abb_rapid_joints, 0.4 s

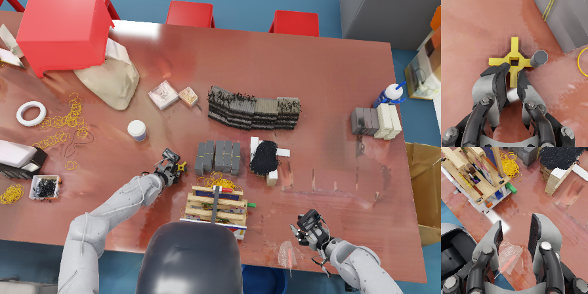R joints -21 13 -4 -120 -24 -21 -1, 354 -295 251, 58 61 -53, 71 -70 -3, 34. L joints 25 -69 13 -40 7 -4 -2, 599 163 21, 63 -36 -69, -50 -86 -1, 8. Camera 58 -50 1396, 44 2 -90, 8 -100 1
T_ROB_R: MoveAbsJ [-21.4,12.7,-3.6,-120.2,-24.5,-20.9,-0.5], vmax, fine, tool0;
T_ROB_R: g_MoveTo 33.6;
T_ROB_L: MoveAbsJ [25.1,-69.5,12.9,-40.3,7.4,-4.5,-2.1], vmax, fine, tool0;
T_ROB_L: g_MoveTo 8.3;

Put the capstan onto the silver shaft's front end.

T_ROB_R: g_MoveTo 35.9;
T_ROB_L: MoveAbsJ [21.7,-63.5,12.4,-51.7,7.0,-0.2,-5.3], vmax, fine, tool0;
T_ROB_L: g_MoveTo 0.0;
